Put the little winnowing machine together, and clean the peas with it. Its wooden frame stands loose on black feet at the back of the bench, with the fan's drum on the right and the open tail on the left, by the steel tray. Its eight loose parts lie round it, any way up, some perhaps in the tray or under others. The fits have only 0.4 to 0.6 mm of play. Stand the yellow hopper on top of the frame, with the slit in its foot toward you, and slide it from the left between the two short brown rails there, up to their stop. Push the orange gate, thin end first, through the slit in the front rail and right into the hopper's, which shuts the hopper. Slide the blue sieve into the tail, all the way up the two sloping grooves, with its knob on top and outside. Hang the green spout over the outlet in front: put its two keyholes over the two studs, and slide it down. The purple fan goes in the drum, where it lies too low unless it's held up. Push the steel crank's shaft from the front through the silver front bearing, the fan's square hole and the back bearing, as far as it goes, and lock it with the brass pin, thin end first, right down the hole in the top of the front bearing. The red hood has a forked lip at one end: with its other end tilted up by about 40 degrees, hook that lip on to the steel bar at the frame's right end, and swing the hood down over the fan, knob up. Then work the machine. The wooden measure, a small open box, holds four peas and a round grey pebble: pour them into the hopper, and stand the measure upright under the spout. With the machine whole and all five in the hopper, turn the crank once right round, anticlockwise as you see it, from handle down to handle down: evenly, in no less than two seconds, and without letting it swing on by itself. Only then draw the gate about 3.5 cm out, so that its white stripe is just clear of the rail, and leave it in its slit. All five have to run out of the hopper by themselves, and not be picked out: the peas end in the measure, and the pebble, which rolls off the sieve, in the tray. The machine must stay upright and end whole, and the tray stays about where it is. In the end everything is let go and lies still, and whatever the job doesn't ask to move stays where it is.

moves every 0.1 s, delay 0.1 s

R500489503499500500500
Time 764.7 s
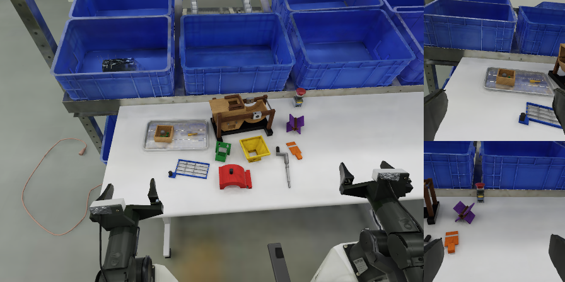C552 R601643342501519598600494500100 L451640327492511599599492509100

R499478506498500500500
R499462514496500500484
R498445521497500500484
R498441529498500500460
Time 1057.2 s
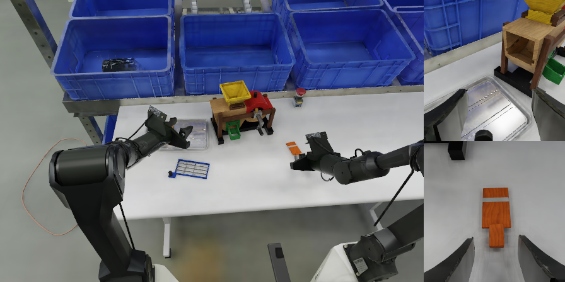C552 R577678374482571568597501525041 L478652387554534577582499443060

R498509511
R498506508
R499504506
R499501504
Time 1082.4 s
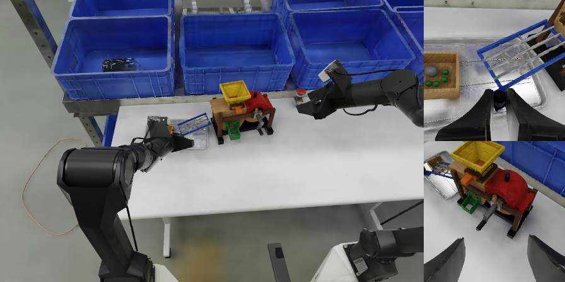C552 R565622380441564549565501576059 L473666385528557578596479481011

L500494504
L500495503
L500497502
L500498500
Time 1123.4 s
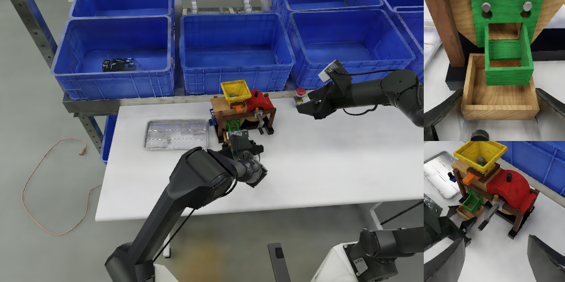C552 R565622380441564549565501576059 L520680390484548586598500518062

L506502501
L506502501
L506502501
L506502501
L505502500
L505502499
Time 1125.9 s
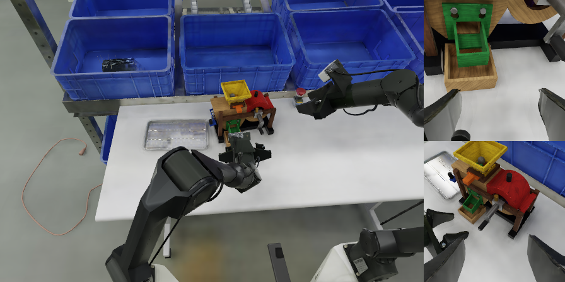C552 R565622380441564549565501576059 L529671379516553583598481494073

L477467484482517484500
L472466493483511492500
L470467501484507498500
R496501502502507502500 L477470505488504503500
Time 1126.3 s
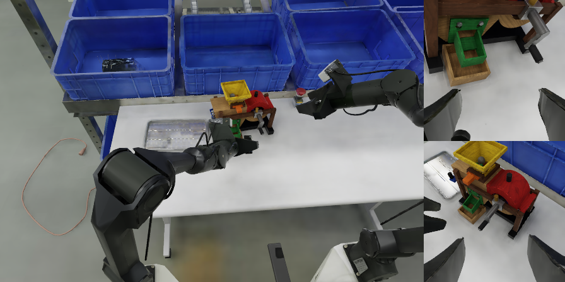C552 R565622380441564549565501576059 L521659375540562568591462481073

R496501502502507502500 L481474509493499506500
R495501505505513504500 L477469514495495512500
R495494512510523509500 L473458522500489517500
R496487518516533515500 L472445527504484521500
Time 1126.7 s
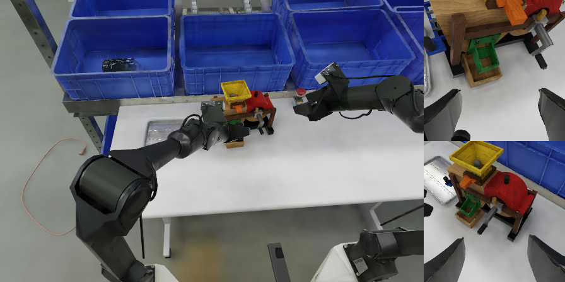C552 R563623380445561556571500570059 L514649378534571562594471482073

R497479520520536521489 L482436530511478520500
R499473519522536524489 L493434530516477519500
R496475512522529523483 L509447527517479514500
R492478506521524522488 L517460525516482511500
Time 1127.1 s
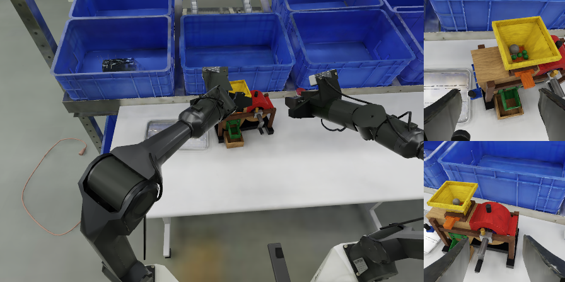C552 R558620384459540582591509541047 L509626388505564576600493499073

R484481500522517520484 L520478522511489507500
R479483499523513517489 L519491520506495506500
R474497497519508510494 L507496524502496504500
R468508496516503504500 L497497528501496503500
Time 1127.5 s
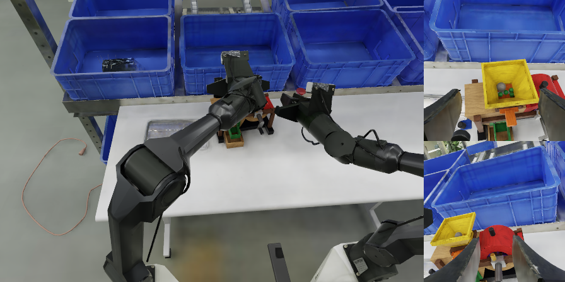C552 R553620384472519594594527523029 L518618396495554584600498508073

R470520496510499496500 L490496526501495503500
R475528497507497492500 L487497522500495502500
R482530499504497489500 L489499513499496502500
R487531500503497488500 L492500506499497502500
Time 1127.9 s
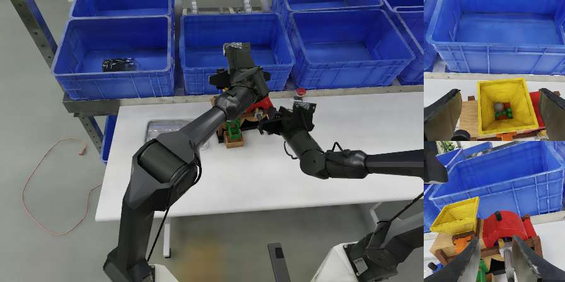C552 R546632382475519595595526520029 L518616404493552585599498510073

R489527501504496488500 L494500501
R491525502504496489500 L494500500
R491521502504496490500 L494500500
R489517502505495490500 L494500500
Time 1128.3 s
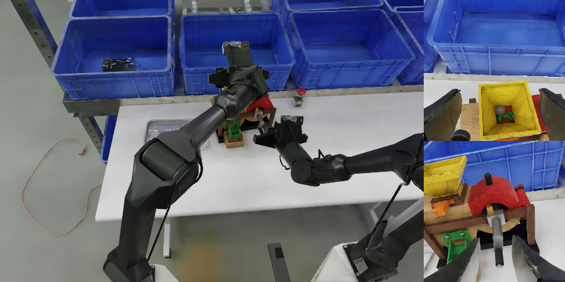C552 R546648382479530593597517517029 L517617405492552585599498511073

R488515502506495491500 L496500500
R489514502506495491500 L497500500
R489513503506495492500 L498499500
R489511503506494493500
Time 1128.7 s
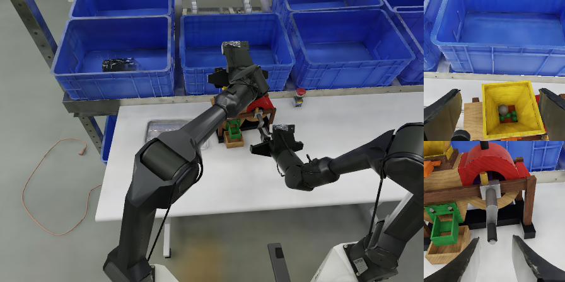C552 R545659381482537591598508516029 L516617405490553584599500512073

R488506503506494494500
R487500504507494495500
R487491504508494497500
R487485505510494499500
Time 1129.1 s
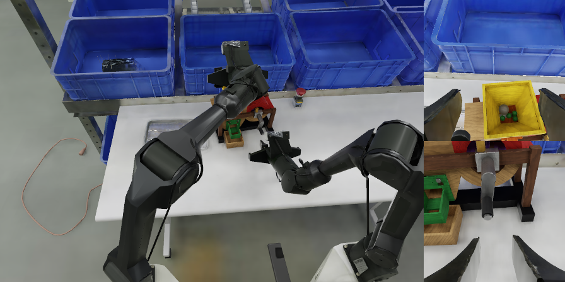C552 R546668381484542589599503516029 L516617405490553584599500512073

R488481506510494500500
R488480506510494500500
R487479505510494500500
R488479506510494500500
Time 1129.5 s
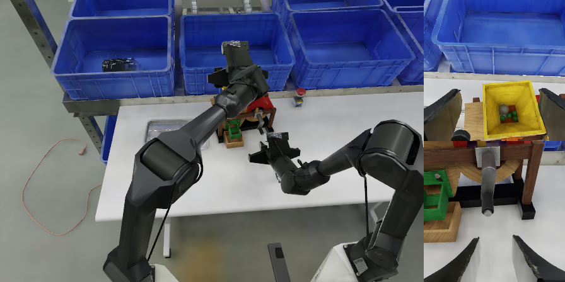C552 R546668381484542589599502517029 L516617405490553584599500512073

R489482505509495500500
R491486503507496500500
R495491502504498500500
R497496501
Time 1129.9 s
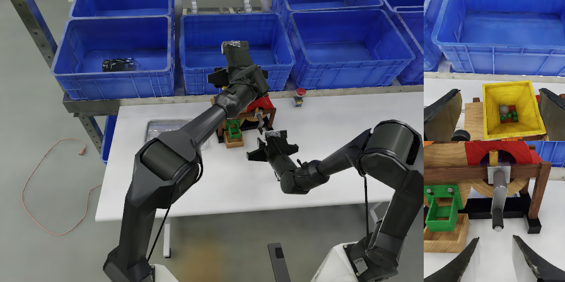C552 R543665382480536591598500521029 L516617405490553584599500512073

R498498500
hold
hold
hold
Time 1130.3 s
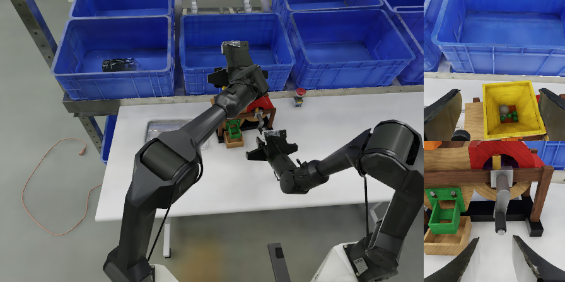C552 R543664382480535592598500522029 L516617405490553584599500512073

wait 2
R503500504500500500495
R505500508500499500495
R504500514
R501501518
R498502518
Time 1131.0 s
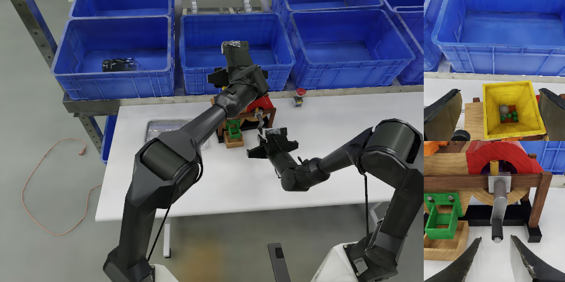C552 R543663385479533592597500522025 L516617405490553584599500512073

R498505516
R499506512
R500506509
R500506505
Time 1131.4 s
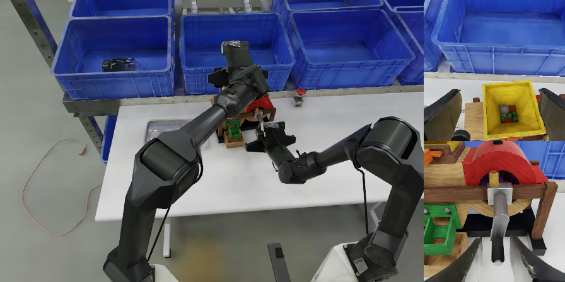C552 R542662390479533592597501522025 L516617405490553584599500512073

R501506503
R501506501
R502506501
R502505501
R502505501
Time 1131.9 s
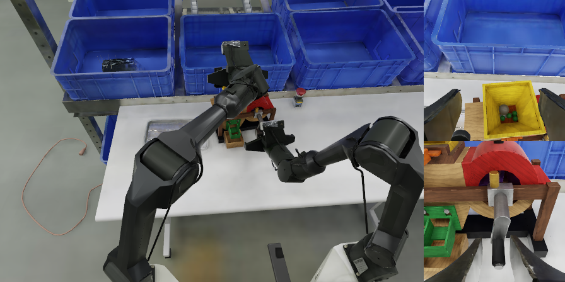C552 R542663390478533592597501522025 L516617405490553584599500512073

R501504501
R501503500
hold
hold
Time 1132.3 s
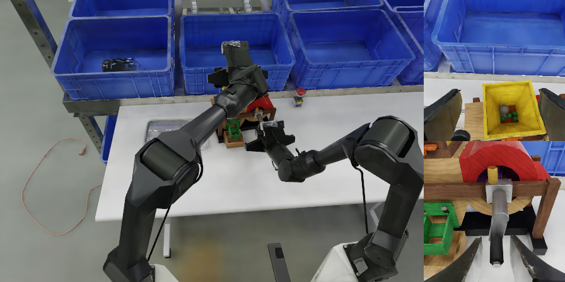C552 R542664391479535591597501523025 L516617405490553584599500512073

hold
R500500500501501500495
R500500500501501500495
R500500500501500500495
R500498500501500500495
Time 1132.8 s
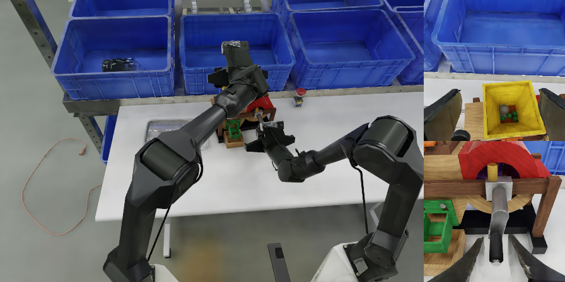C552 R542665391479535591597500523021 L516617405490553584599500512073

R500497500501501501495
R500498500501500501495
R500498500501500500495
R500499500500500500495
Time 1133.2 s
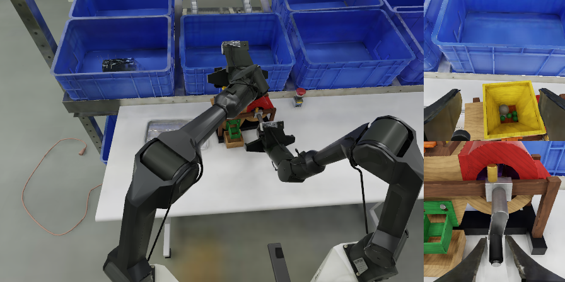C552 R542664391479535591597500522014 L516617405490553584599500512073

R500500499500500500495
R499500499500500500495
R499500500500500500495
R500499500500500500495
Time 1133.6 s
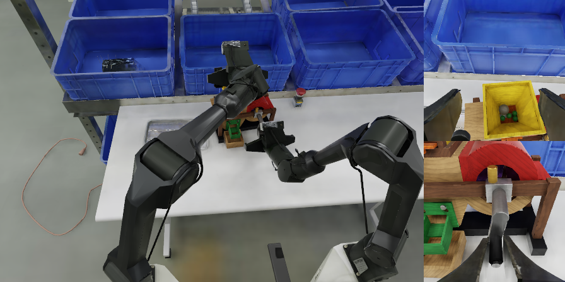C552 R542664391479534591597500522012 L516617405490553584599500512073

R502500500500500500509
R504501501
R507501502
R510500502
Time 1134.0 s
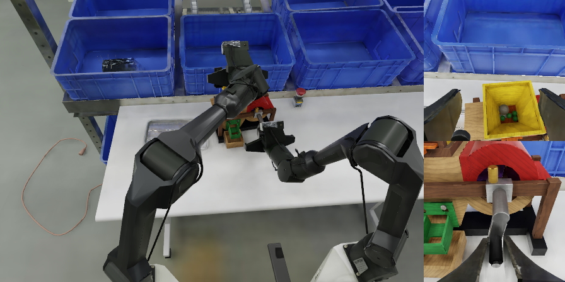C552 R542664391479534591597500523012 L516617405490553584599500512073

R513498503
R515496503
R515493503
R514491503
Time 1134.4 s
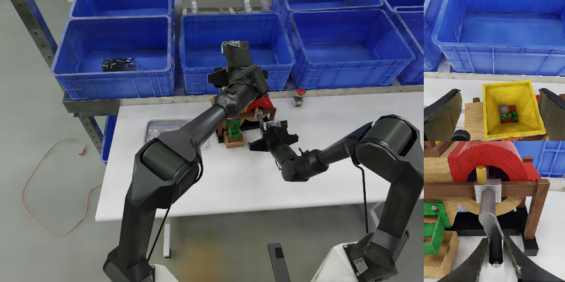C552 R546664392479534592597499522012 L516617405490553584599500512073

R511488502
R510487502
R507485501
R504484500
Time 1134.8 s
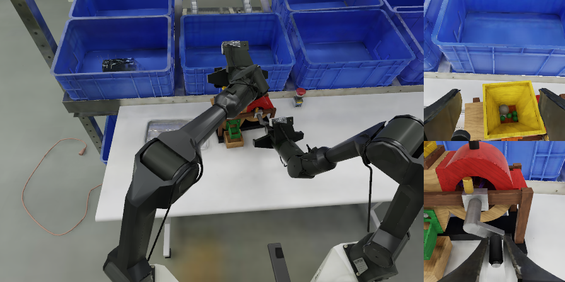C552 R549661392479534592598501522012 L516617405490553584599500512073

R501484500
R498484499
R495486499
R492486499
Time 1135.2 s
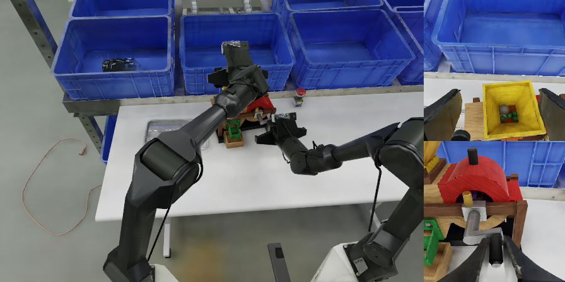C552 R549656392479534592598500522012 L516617405490553584599500512073

R489487498
R487489497
R485492497
R484495496
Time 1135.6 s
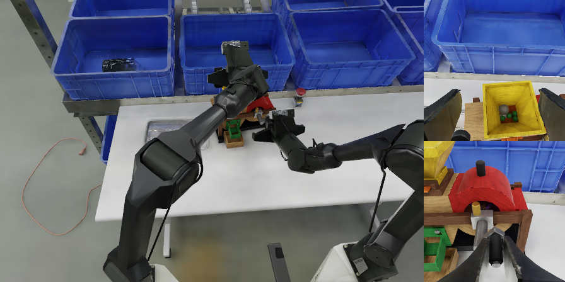C552 R547652392480534592598500521012 L516617405490553584599500512073

R483497496
R482500496
R483504497
R485507498
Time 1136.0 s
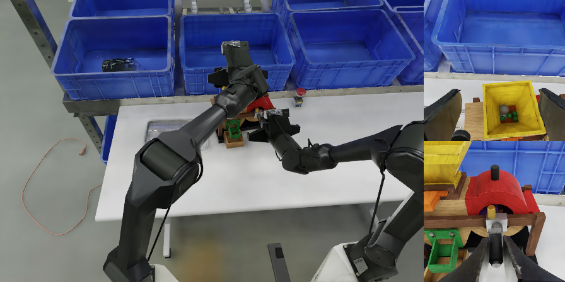C552 R542651391479534592598501522012 L516617405490553584599500512073

R486510498
R488511498
R490513499
R492515500
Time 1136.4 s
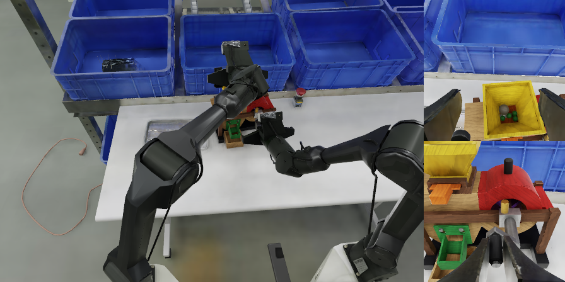C552 R538654390479534592597500522012 L516617405490553584599500512073

R495516500
R497517501
R501516502
R504515502
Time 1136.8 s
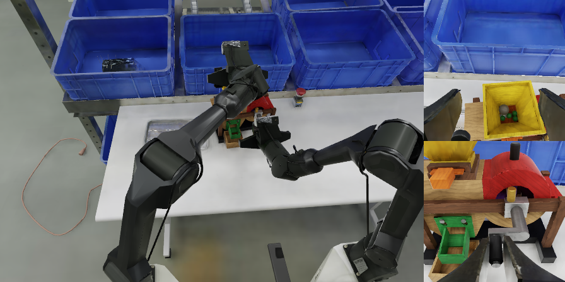C552 R537658389479534592598500522012 L516617405490553584599500512073

R507514502
R509513502
R511511503
R513509503
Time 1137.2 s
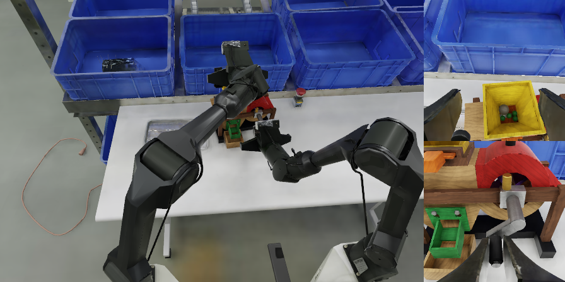C552 R539662390479534592598500522012 L516617405490553584599500512073

R514506504
R514504503
R512503503
R509501502
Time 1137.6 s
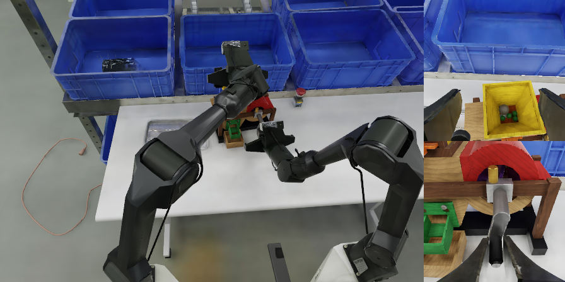C552 R542664391479534591597500522012 L516617405490553584599500512073

R506500502
R504500501
R504500501
R504500501
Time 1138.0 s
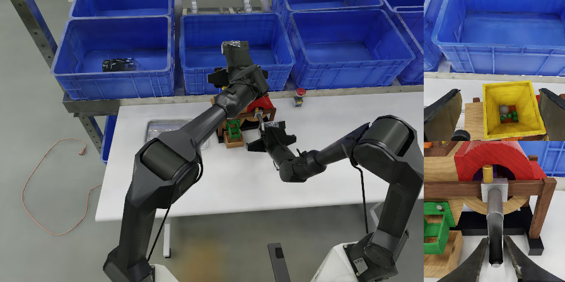C552 R543664391479534592597500523012 L516617405490553584599500512073

R504500501
R503500500
R502500500
hold
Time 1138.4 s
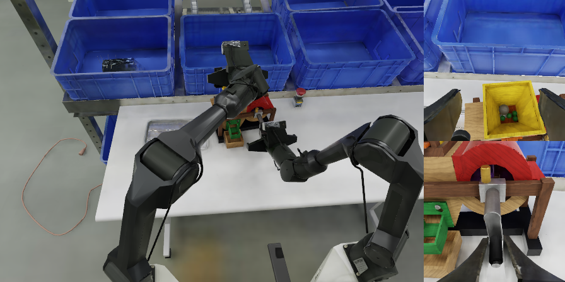C552 R544664391479534592597500523012 L516617405490553584599500512073

hold
hold
hold
hold
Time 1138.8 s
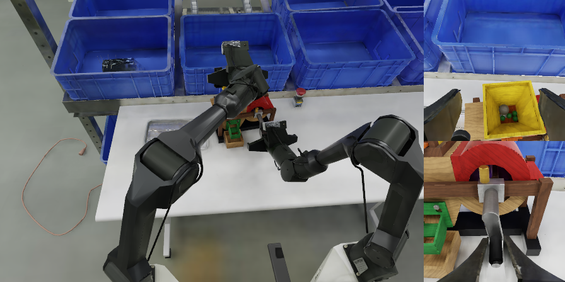C552 R544664391479534592597500523012 L516617405490553584599500512073

hold
R500501500499500500514
R500501500500500500514
R500500500500500500509
hold
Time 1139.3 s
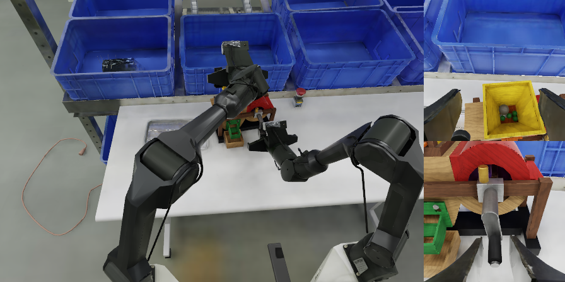C552 R544664391479534592597500522024 L516617405490553584599500512073

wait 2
R502500488
R504501476
R508501466499499500500
R510499463499499500500
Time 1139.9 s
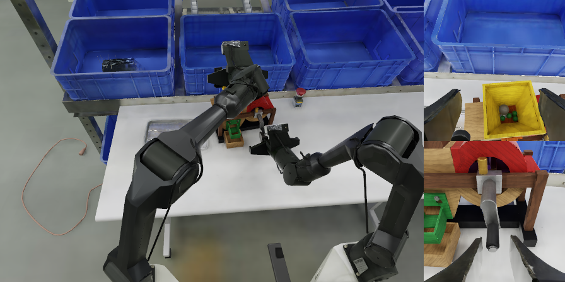C552 R546665387478536591597499523025 L516617405490553584599500512073

R509498461498490500510 L503509494500499499500
R507498461497482499510 L507517489500497499500
R517499468497481499511 L511528481501494498485
R525500475496483498506 L517532474503492496485
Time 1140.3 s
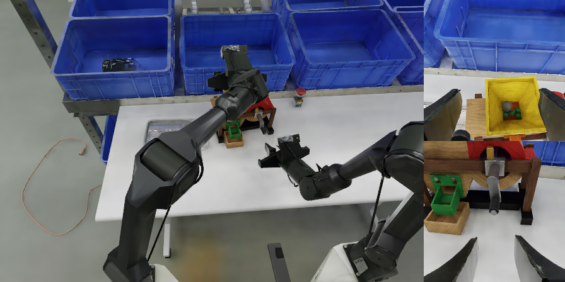C552 R550663374469538587594500534035 L516620404487553584599500515070

R536501487496490498500 L519535470504492496463
R542501495496496498500 L517535469505493497471
R541501502497502499500 L512533472503495500481
R538501506498506499500 L510531475502498502500
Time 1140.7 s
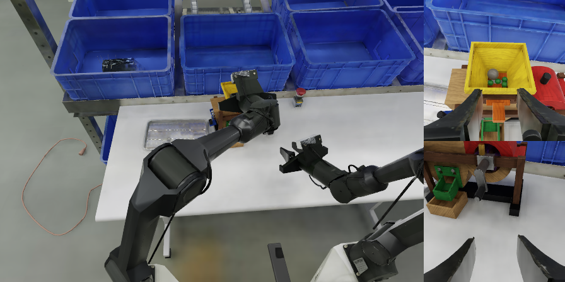C552 R562661370460540583590500543039 L523632395485550585598495520031

R524503505498505500500 L505526485500499504500
R513505503498504500500 L502523492499500505500
R505507501498502500500 L496518501499498504500
R503507500498502500500 L492516505499497504500
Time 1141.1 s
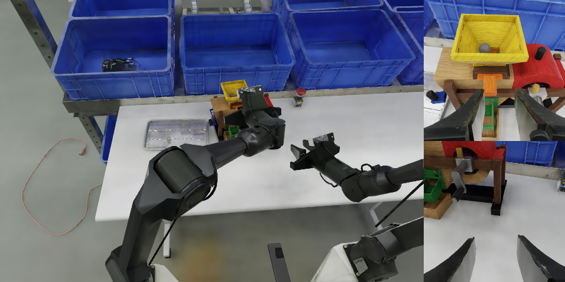C552 R569659372463539584592500540039 L527639391486550586598496519028

R503507501 L490511504500496504500
R503506501 L491507501500496503500
R502505502 L490503500500496503500
R502504502 L490502500500496503500
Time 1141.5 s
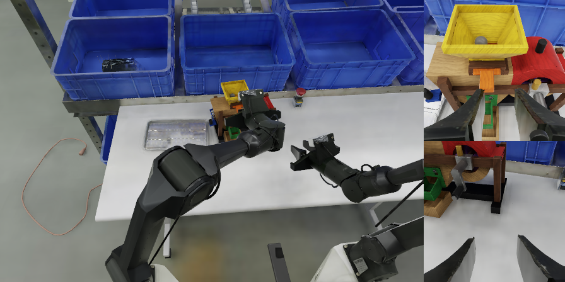C552 R569660371463540584592500540039 L527642392486550585598497518028

R501503501 L491502499500497503500
L491502499500497503500
L491501499500497502500
L492502499500497502500
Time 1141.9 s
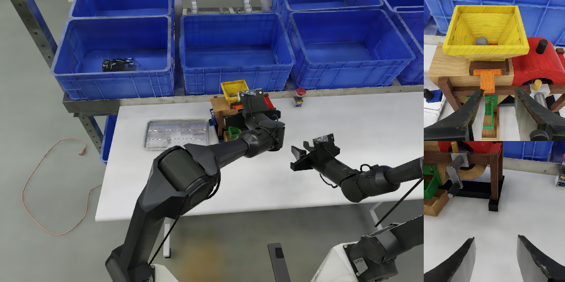C552 R570661372465541584592501539039 L527642392485550585598498518028

L494502499500497502500
L496501499
hold
hold
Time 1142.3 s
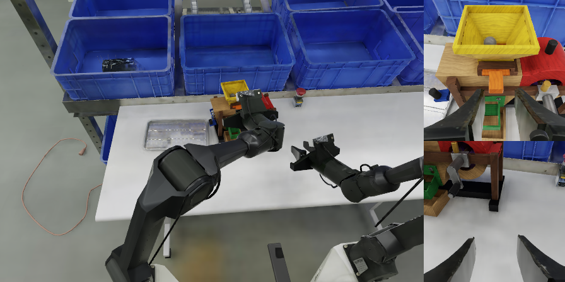C552 R569661372464541584592501539039 L525642392482550585598499521028

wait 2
L499503504
L497505508501500500500
L497507512
L498507514
L500507513
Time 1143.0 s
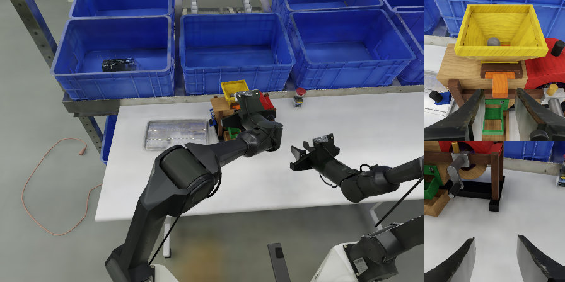C552 R569661371464541584592501539039 L523644394480549585597500522028

L502504512
L503501510501502498500
L503499509502502498500
L503498506
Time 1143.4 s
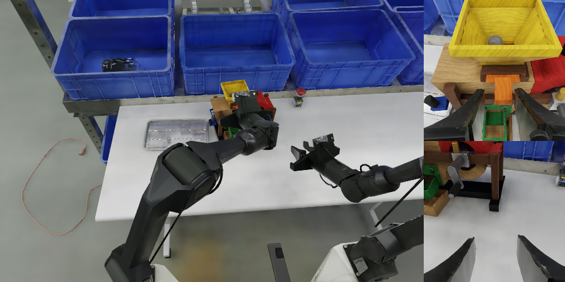C552 R569661371464541584592501539039 L522647397480549585598501522028

L504497504
L504497502
L503497501
L503497501
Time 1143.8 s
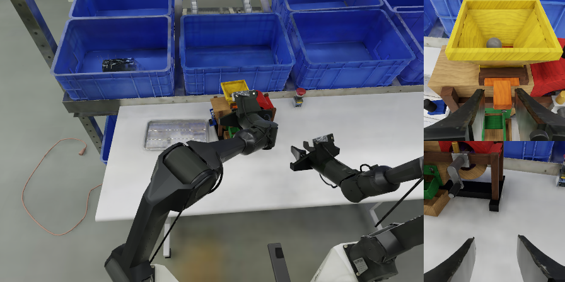C552 R569661371464541584592501539039 L522647398481548585598501521028

L504497501
L503496501
L502496501
L501497501
hold
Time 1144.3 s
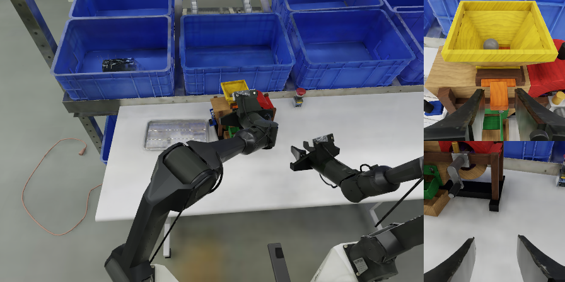C552 R569661371464541584592501539039 L523647398482548586598500521028

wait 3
L500500500499500500495
L500500500499500500495
L500500500500500500495
L500501499500500500495
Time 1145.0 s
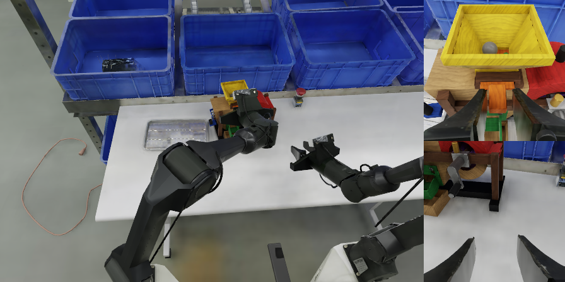C552 R569661371464541584592501539039 L523646398482548586598499520023

L500501499499500500495
L500501499499500500495
L500501499500500500495
L500500499500500500495
